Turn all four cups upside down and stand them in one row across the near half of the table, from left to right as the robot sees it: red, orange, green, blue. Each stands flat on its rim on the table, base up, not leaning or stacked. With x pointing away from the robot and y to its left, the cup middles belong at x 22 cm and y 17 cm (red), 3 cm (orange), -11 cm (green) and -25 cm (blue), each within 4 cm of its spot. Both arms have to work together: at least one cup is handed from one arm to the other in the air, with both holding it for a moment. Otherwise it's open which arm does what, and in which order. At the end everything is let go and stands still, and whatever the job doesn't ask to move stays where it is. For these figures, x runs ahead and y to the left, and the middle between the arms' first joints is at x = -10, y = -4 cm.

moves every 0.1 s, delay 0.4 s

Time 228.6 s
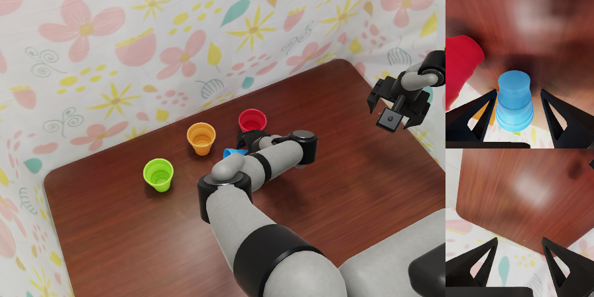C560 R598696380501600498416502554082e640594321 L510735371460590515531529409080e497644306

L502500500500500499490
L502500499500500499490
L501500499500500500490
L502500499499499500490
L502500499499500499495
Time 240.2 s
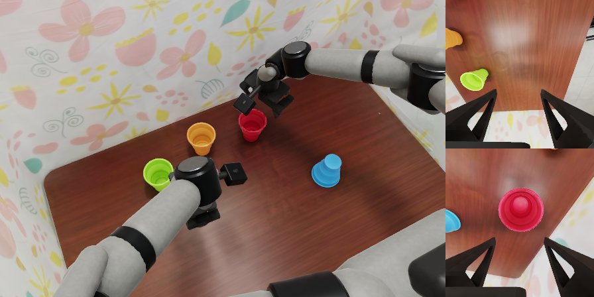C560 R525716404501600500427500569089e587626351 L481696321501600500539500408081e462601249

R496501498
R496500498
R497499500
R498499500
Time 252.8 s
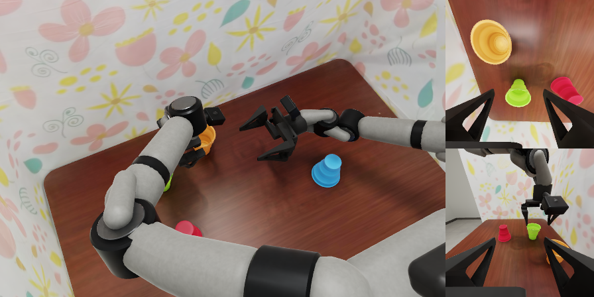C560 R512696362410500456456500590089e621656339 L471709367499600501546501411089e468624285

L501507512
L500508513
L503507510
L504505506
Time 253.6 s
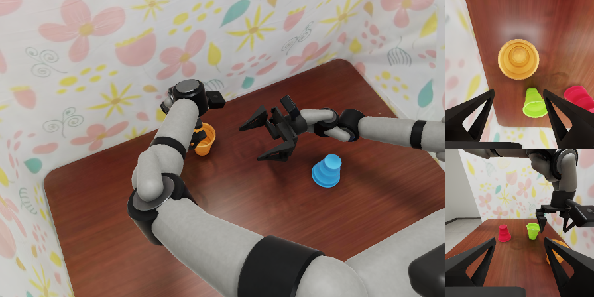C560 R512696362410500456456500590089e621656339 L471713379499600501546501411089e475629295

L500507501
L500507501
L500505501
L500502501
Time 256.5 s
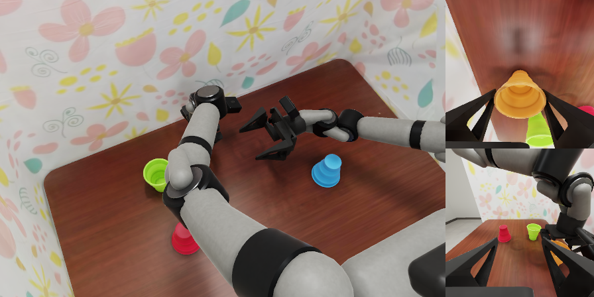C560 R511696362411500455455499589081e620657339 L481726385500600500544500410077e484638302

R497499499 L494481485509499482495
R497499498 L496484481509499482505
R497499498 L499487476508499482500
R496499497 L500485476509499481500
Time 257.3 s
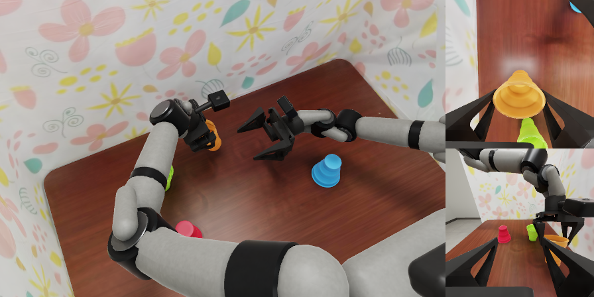C560 R510695361410500456456500590081e620657339 L485712377543588522544500410076e466638281

R494498497 L503484473508499481500
R494498496 L504485474509499482500
R493497496 L505485476509500482500
R492497496 L505485478508500482500
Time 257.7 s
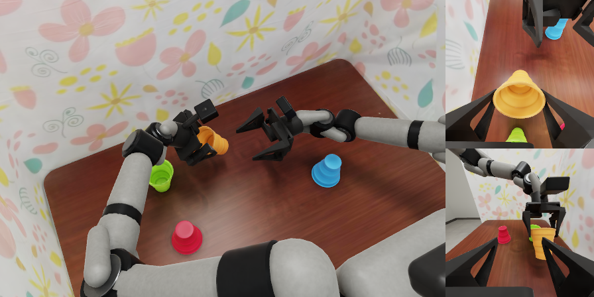C560 R509695361410500455455500590081e620657339 L487705368564570532544500410076e460639267

R494497496 L503491485504500488500
R493497495 L504491488504500489500
R493497495 L506486490507501487500
R492497495 L505487490506501488500
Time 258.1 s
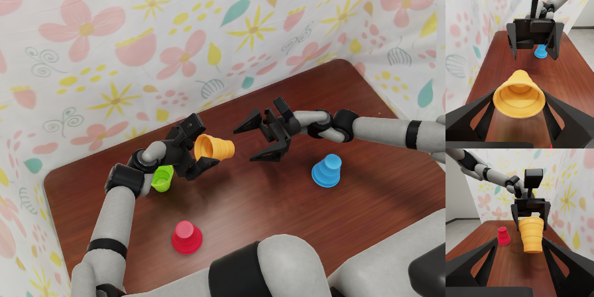C560 R507694360410500456456500590081e619657340 L489699359579547541545501411076e458641257

R490493494 L505490489506501486500
R488490494 L504487489508500483500
R489489494 L503490491508500482500
R491492496 L501496492507500482500
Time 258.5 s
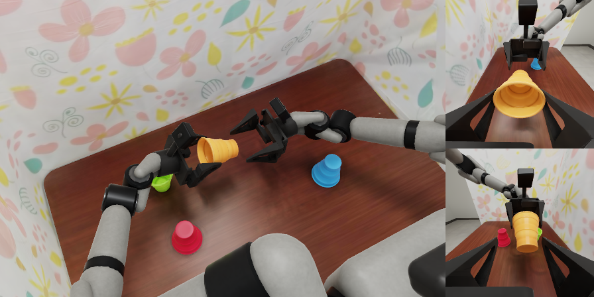C560 R505693359410500455455500590081e618657340 L491695356585531543545500411076e458644253

R495497497 L501498496505500489500
R498499497 L503498499502501495500
R499500498 L501497500
L500496501
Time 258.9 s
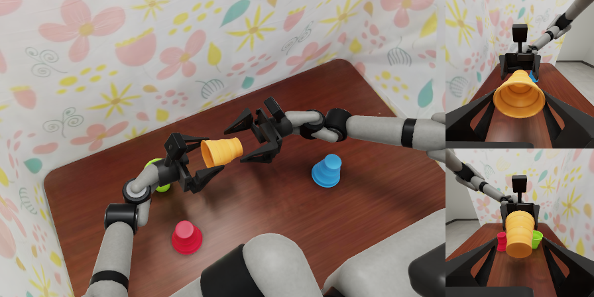C560 R501690357410500456456499590081e618656340 L492691353589505546546500411076e459649250

L500496501
L499496501
L500497501
L500498501
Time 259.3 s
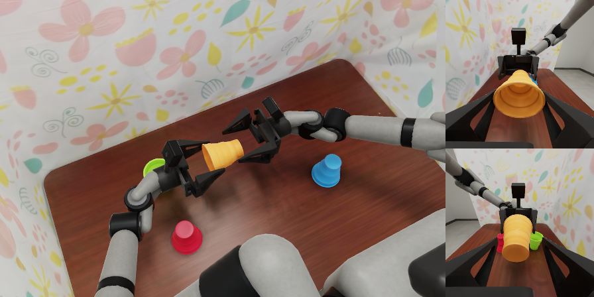C560 R501690357411500455455499589081e617656341 L493692352589501545545499411076e460652250

hold
hold
hold
hold
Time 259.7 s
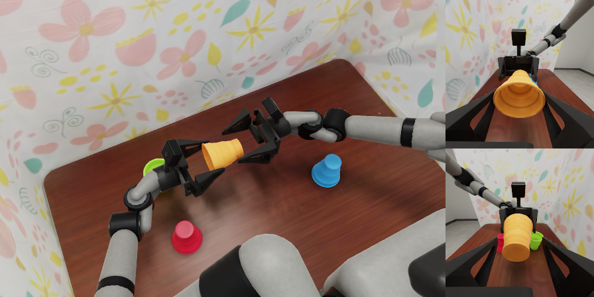C560 R500690356410500456456500590081e617656341 L493691352589501545545499411076e460652250

R500503497
R501505494
R501504495500500500495
R500501498500500500495
R500501500500500500490
R500500500500500501490
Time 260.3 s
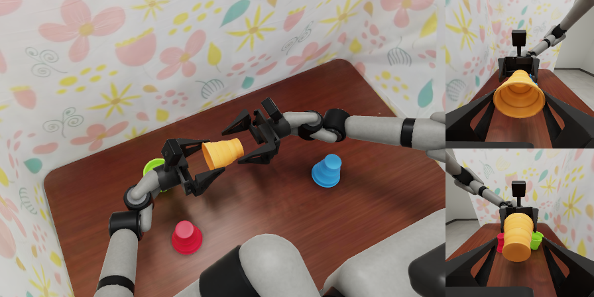C560 R500690355411501455455500589081e617656341 L493691352589501545545499411076e460652250

R501500500500500501490
R501501500500500500490
R501501500500500500490
R500501500500500500490
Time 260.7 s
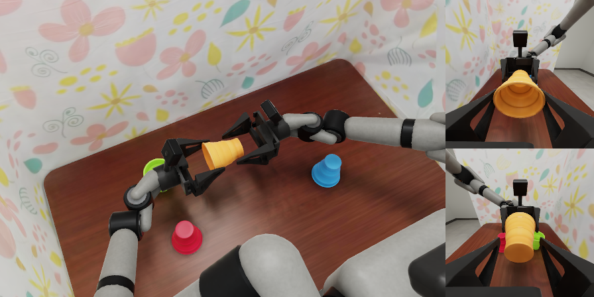C560 R500691355411501455455500589067e617656341 L493691352589501545545499411076e460652250

R500501500500500500490
R501500500500500500495
R501500500500500500495
R500500500500500500495 L499500500500500500515
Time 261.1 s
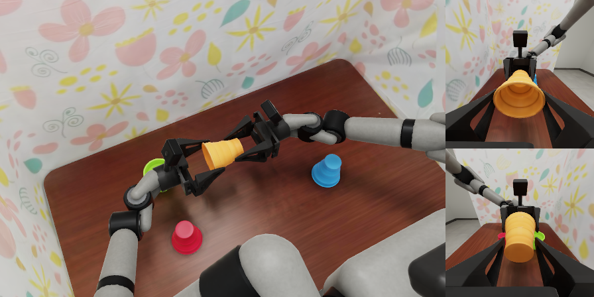C560 R500691355411501455455500589055e617656341 L493691352589501545545499411076e460652250

R500500500500500500505 L499500500500500500515
R506500503503499496500 L493500496498500504511
R513500507506498493500 L488501493496500508500
R513500506510497488500 L482503492493500514500
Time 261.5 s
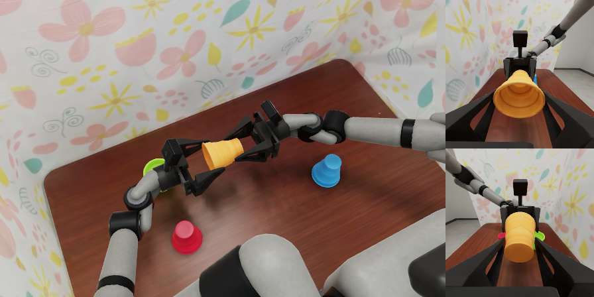C560 R500691355411501455455500589054e618655341 L493691352589500545545499411079e460652250

R510501504512497484500 L481504494492500517500
R506499498512497484500 L482505495492500517500
R504499498513497484500 L480507496491500517500
R503501497513497484500 L479509496491500517500
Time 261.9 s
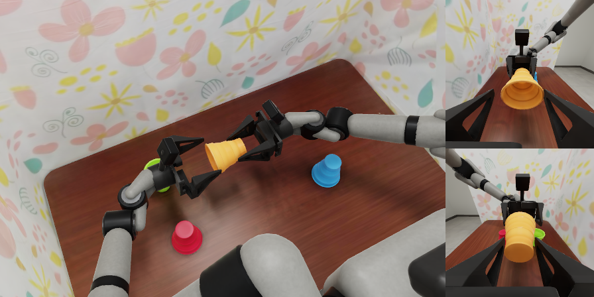C560 R504692356413515453452497588054e620650342 L487690351588513545545500411090e458646249

R502500496513497484500 L478507497491500517500
R501500494513497484500 L478508498491500517500
R500500492513497484500 L478508499492500518500
R498501491513497485500 L477509499492500517500
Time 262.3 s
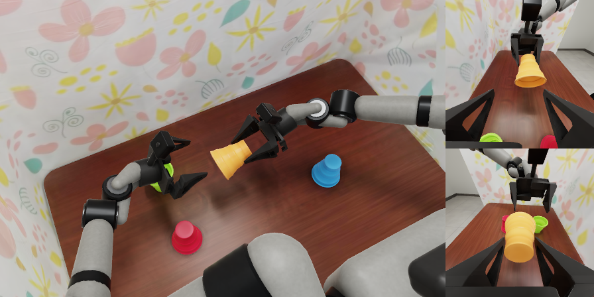C560 R505693354420538453447495585054e621640345 L480692350583535542545500411090e456638249

R497501490513496485500 L476510499492500517500
R496501487512496485500 L477510499491500517500
R495501485512496485500 L476511500491500517500
R495503485513496485500 L479511500491501516500
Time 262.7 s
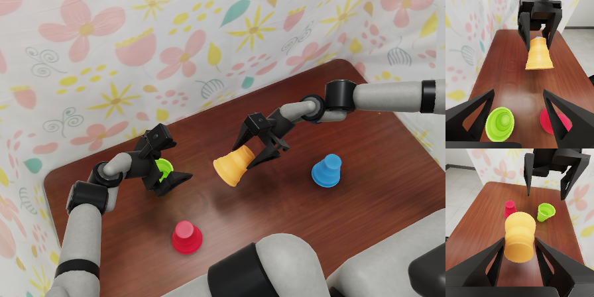C560 R507696351434564459443494582054e618631347 L471695350573558537545501411090e455632250

R494504485513496485500 L480512500491500516500
R493505484513495485500 L480513500491500516500
R493506485513495486500 L480512501491501516500
R495510484513495485500 L482513501491501516500
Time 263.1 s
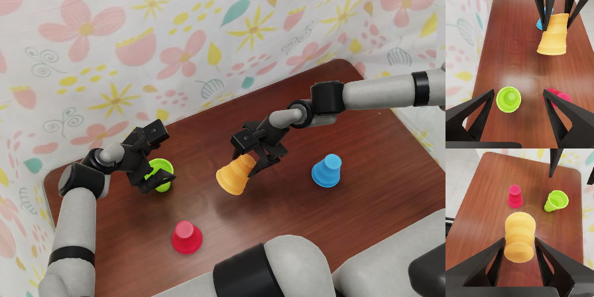C560 R507699346453582468438495578054e611625349 L461698351556577529545501411090e455628253

R496513485513496484500 L484513501492500517500
R496517487512496484500 L486515500492500517500
R495519489512495485500 L486516500491500516500
R497524490510496487500 L488517501492500516500
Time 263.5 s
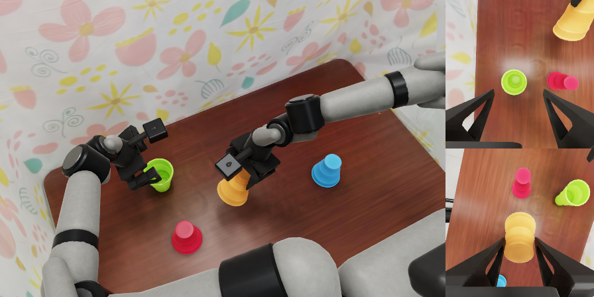C560 R506703339473595481432496574054e598622350 L452703351537591519545500411090e456627258

R497524492508497490500 L493517500492501514500
R498518495505499494500 L497513500495501510500
R500516497502500497500e491514497 L498511499497500506500
R501515499 L498510498498500505500
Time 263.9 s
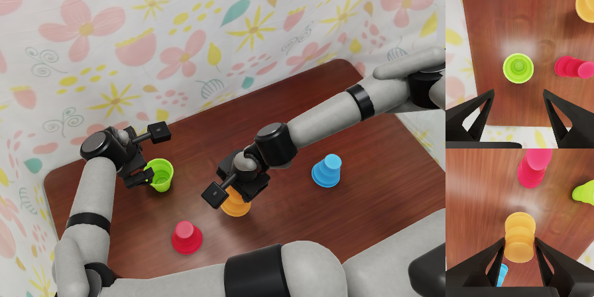C560 R505711335494600497428498570054e583623349 L446709351515598508546500411090e457627263

R503516500 L499510498497500504500
R503513500 L500509499498500503500
R501509500 L499507499499500503500
R501507500 L498507498499500503500
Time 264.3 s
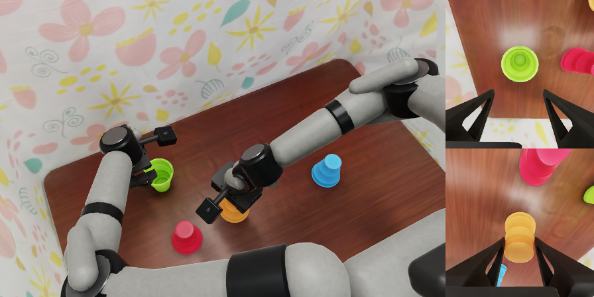C560 R504718334498600501427498569054e576626348 L445713351506600503545500411090e459629267

R500507500 L498507498
R499507500 L499506499499500502500
R499506501 L499507498
R499506501 L500507497499501503500
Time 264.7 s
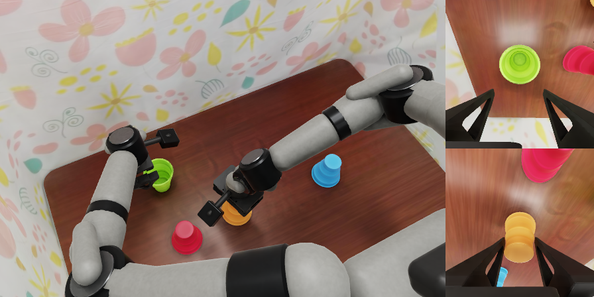C560 R505722334500600501428500569054e576630347 L445715351503600501545500411090e459630268

R499505501 L499506497
R500503500 L500505498
L500503500
L500503500
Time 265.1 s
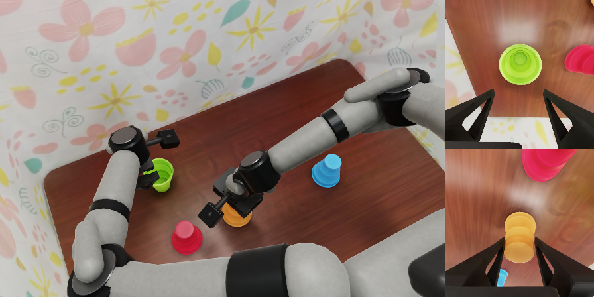C560 R505724334500600500428500569054e575631347 L445716352501600500545500411090e459630269

L500503499
L501502499
L500502498
hold
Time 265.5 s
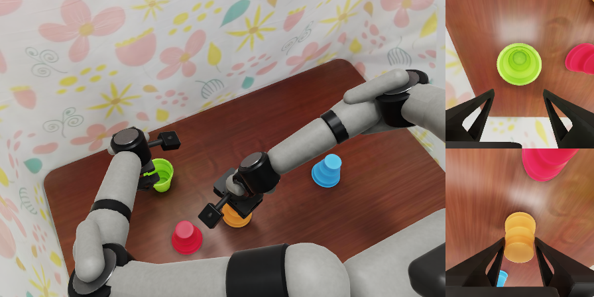C560 R505725334500600500428500569054e575632347 L445716351500600500545500411090e459630269

hold
R500499501500500500527 L500510499
R500499501500500500527 L500520500
R500494500500500500519 L510524503
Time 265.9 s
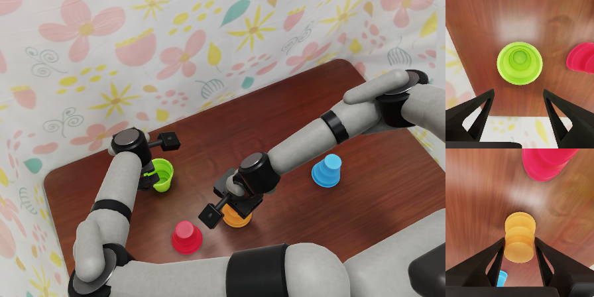C560 R505725334500600501428499569054e575632347 L445717351500600500545500411090e460630269

R500488500 L518524505
R500477500 L524514511
R501470500 L525508512
R501470505497502502500 L518504508
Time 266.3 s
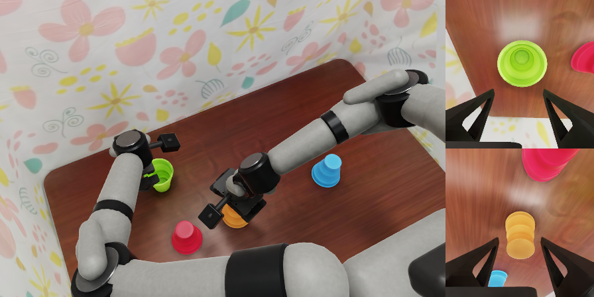C560 R505725334500600501428499569080e575630347 L445722351499600500545501411090e460633271

R503475508494503506500 L513503506
R505481510491504510500 L505502503500500499495
R506483510489504512500 L504502501500500499495
R505486514489505514500 L503501500500500499490
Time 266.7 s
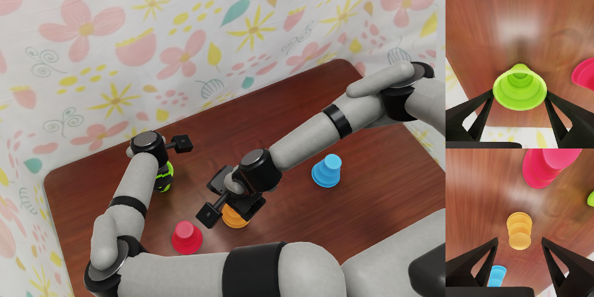C560 R503715333497600501427497568080e578626348 L453725355499600500545501411090e462636274

R505489513488505514500 L502501500499500499490
R505491513488505514500 L502493499502500495490
R505491514488505514500 L502485500504500490490
R505492514488504514500 L505480498507500485495
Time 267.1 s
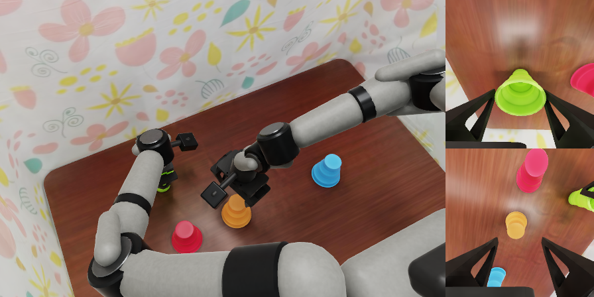C560 R504708337480597488429495571080e590624350 L454726356499600501545501411082e462636275

R505493515489504514500 L504478498509499483495
R505494514489505514500 L512480496509499481495
R505495515488505514500 L515483495509500481505
R505496516488505514500 L519482495509500481500
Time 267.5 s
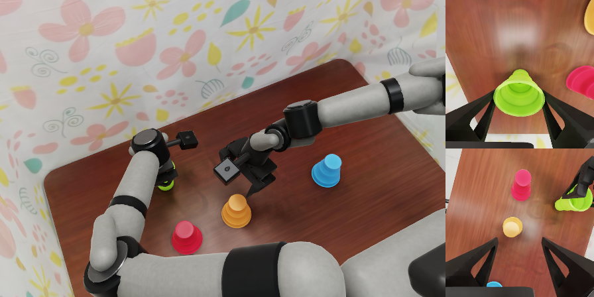C560 R504704342461588474434493574080e605627350 L456721357511599505545500411076e461636271

R507497516488505513500 L520481495509500481500
R506497514488504513500 L522480495510500481500
R505497513488504513500 L523480495510500481500
R505497512488504513500 L523481494509500481500
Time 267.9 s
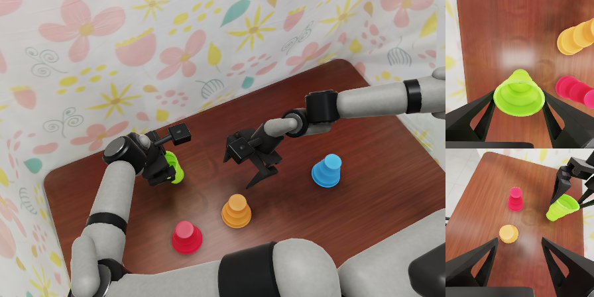C560 R504700346442572463439490578080e614631348 L463714356536591518545500411076e458634263

R505497511488503513500 L524481495509500481500
R504497511488503514500 L524481496510499481500
R503497510488503514500e506525492 L524482496510499481500
R502497506488503513500 L522483495509500482500
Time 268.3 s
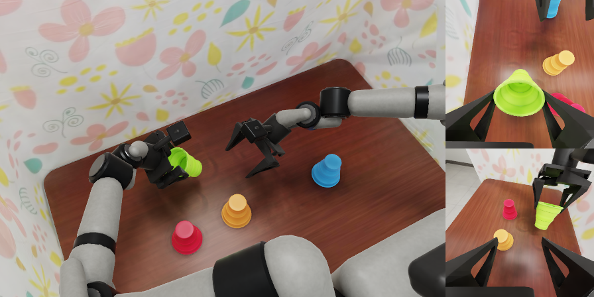C560 R504698351427553457445491583080e619638346 L473706354559575529545499410076e456635256

R501496505488503513500 L520484496509500482500
R501498502492502508500 L512488498506500489500
R497495501493501508500 L511491497506500489500
R495491501492501510500 L512487497507500487500
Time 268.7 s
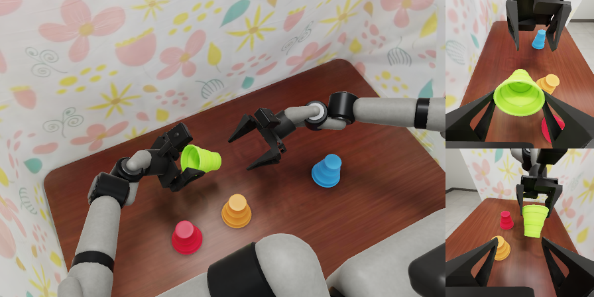C560 R506696356416531454450494587080e621646343 L483700353576553538545499411076e456637252

R496493503493502510500 L511490497506500488500
R497495498494501507500 L509493497505501489500
R496494497496500505500 L507490499506501490500
R495491499497500505500 L506491500506501491500
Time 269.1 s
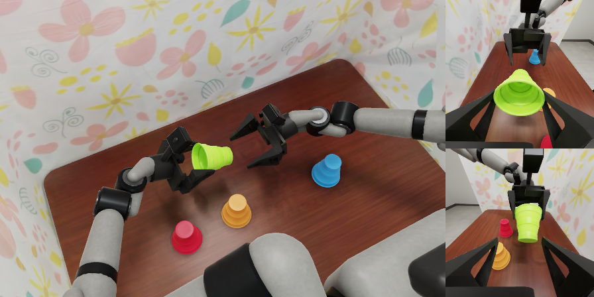C560 R505694356412514454454497589080e621652341 L488695353583535543546500411076e457641250

R495492500497500504500 L504495499504500492500
R497495500497500504500 L503496500504500493500
R497495499 L503493500506500489500
R496494499 L503491500509500484500
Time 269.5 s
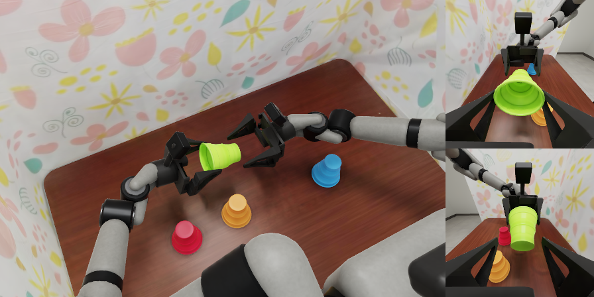C560 R503693355411505455455499589080e620656340 L492693351587521544545500411076e458645249

R497494500 L502496499506500489500
R498496500 L501500499502500496500
R499497500 L499497500
R499497500 L498496501
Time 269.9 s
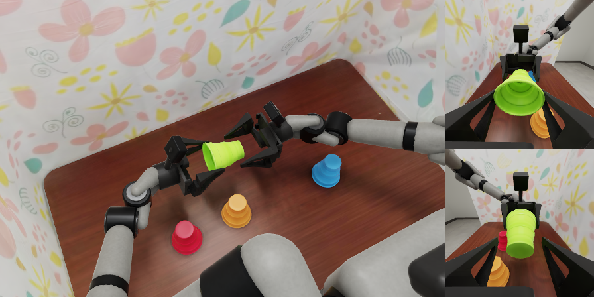C560 R502692355411501455455500589080e619657339 L493690352589505545545500411076e459649249

R500497500 L498496501
R500497500 L498495501
R500498500 L498496501
L499497501
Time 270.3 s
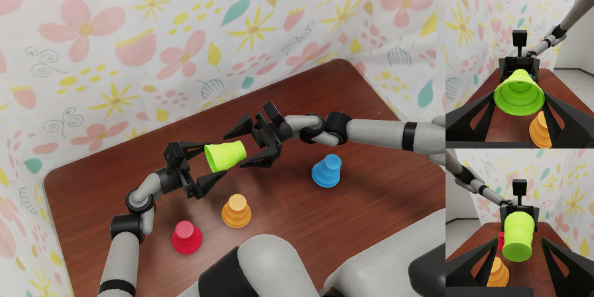C560 R501692354411501455455500589080e619657339 L494692351589501545545499411076e460653249

L499498501
hold
hold
hold
hold
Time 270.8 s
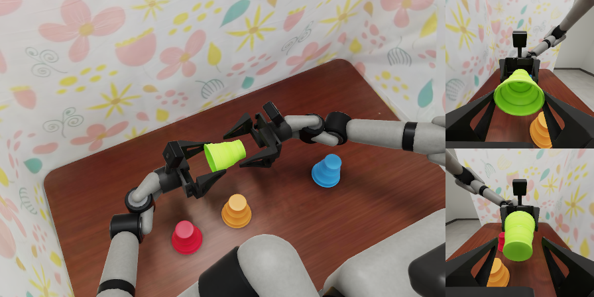C560 R501691354411500455455500589080e619657339 L493691351589501545545499411076e460653249

R500499500500500500495
R500500500500500500495
R500500500500500500490
R500500501500500499490
R500500501500500499490
R500499500501500500490
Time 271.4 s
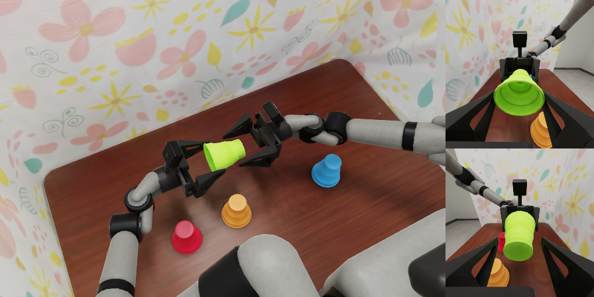C560 R501691354411500455455500589076e619657339 L493691351589501545545500411076e460653249

R500499499501500500490
R500500499500500500490
R500501499500500500490
R500501499500500500490
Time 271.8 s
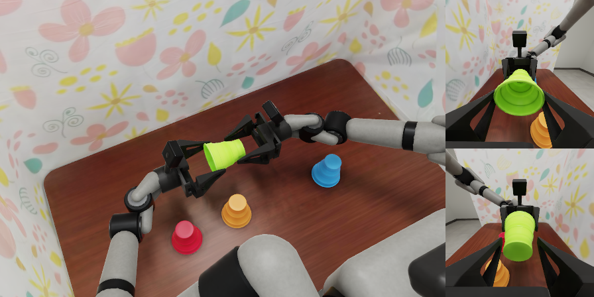C560 R501691355411501455455500589060e619657340 L493691351589501545545500411076e460653249

R500501500500500500495
R500501500500500500495
R500501500500500500495 L501501499500500500514
R500501500500500500505 L501501499500500500514
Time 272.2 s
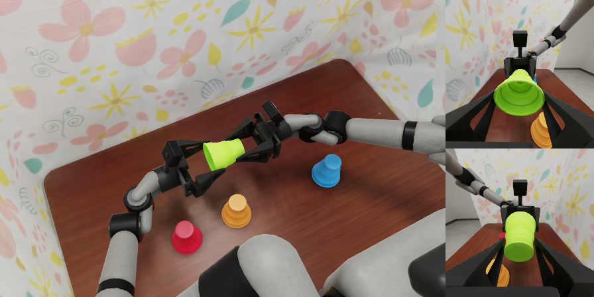C560 R501690354411501455455500589054e619657340 L493691351589501545545500411076e460653249

R507501503503500495500 L494501496500500500511
R513502506505499491500 L487501493
R517501508509499486500 L480501491
R518504506511499483500 L476501490
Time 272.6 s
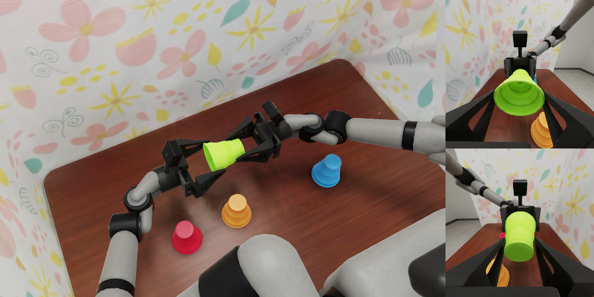C560 R501690354411501455455500589054e619656340 L493690351589501545545500411088e460653249

R518504502512498482500 L479503490
R518505502512498482500 L482504490
R518506501512499482500 L486503492
R518506499512499482500 L488503494
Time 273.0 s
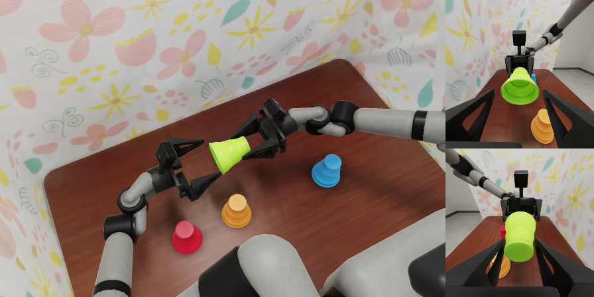C560 R506691356413519454453499588054e622648342 L488689349590500544544501410089e460652248

R519507498512498482500 L493502496
R519506499512498483500 L496502498
R518507499512499483500 L497502498
R518508497512499482500 L497502498
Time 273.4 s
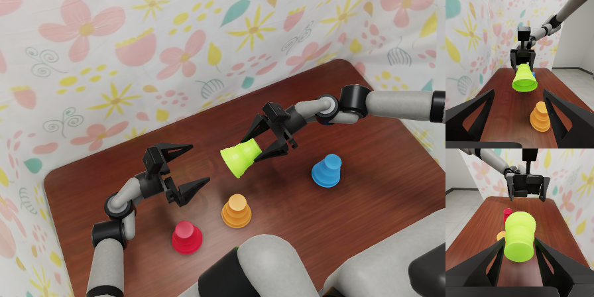C560 R513695355423548457450498587054e626635343 L483690346590500544544501410089e459651247

R518509496512498482500 L498502498
R517508497512498483500 L498502498
R516509497512498483500 L498501499
R515510496512498483500
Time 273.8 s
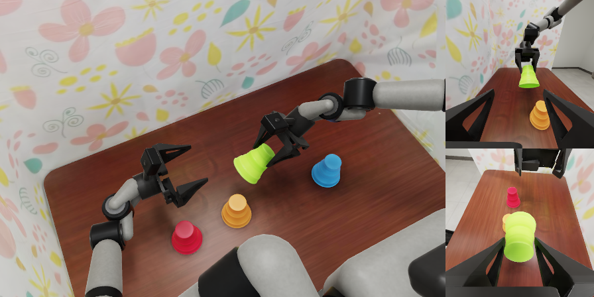C560 R521699353440572465447497585054e627626343 L483690346590500544544501410089e459651247

R512510495512497484500
R510511494512497484500
R509513495511497483500
R507514495511497483500
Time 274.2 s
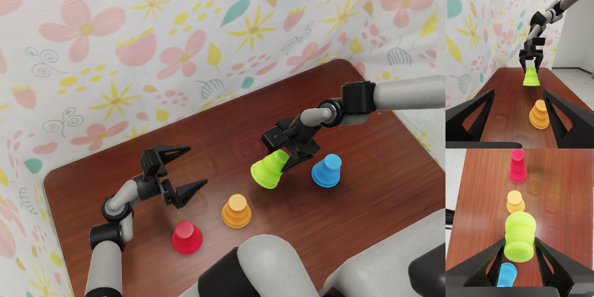C560 R530704353462589477445498584054e625620344 L482690346589500545545500411089e459651247

R505517496511497483500
R506521497511497483500
R502525498506498490500
R498527498501498497500
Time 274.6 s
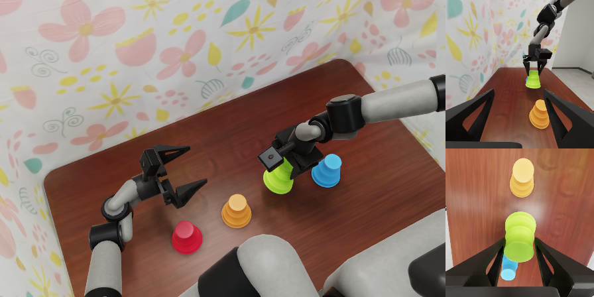C560 R535710351485598491443498582054e617620346 L482690346589501545545500411089e459651247

R499524500
R500520499
R499513498
R498509499
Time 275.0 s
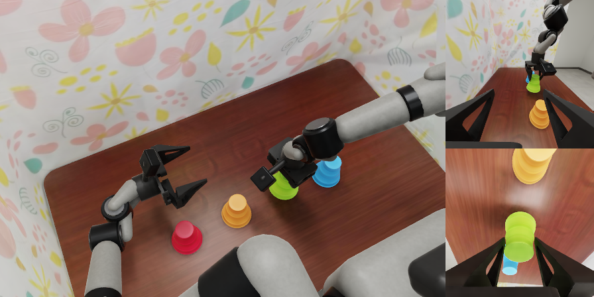C560 R536719350500600501440499580054e607623349 L482690346589501545545500411089e459651247

R499505500501500500528
R499503500501500500528
R498496499500499500519
R500490499
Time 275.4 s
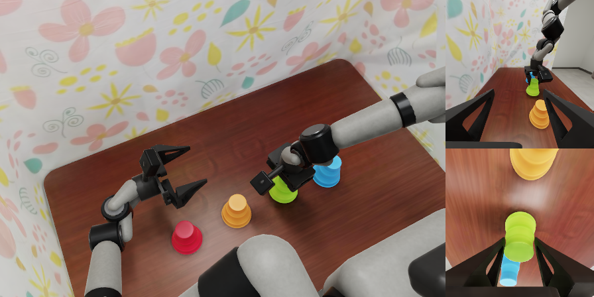C560 R537724350500600500441500581054e606627349 L482690346589501545545500411089e459651247

R501480499e507490499
R500471498e508485499
R504467504501501500510
R507467508501501500510
